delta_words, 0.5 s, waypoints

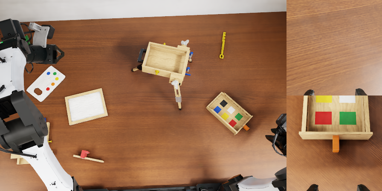R 433 792 171, -44 76 47, 73 0 68, 29. L -319 777 475, 36 80 49, 93 -28 -23, 30. Camera 896, 0 93 37, 100 0 0

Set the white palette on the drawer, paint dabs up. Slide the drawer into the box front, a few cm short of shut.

R right 0 open 1 L left 67 down 15 near 46 tipnear 22 ccw 30 close 1
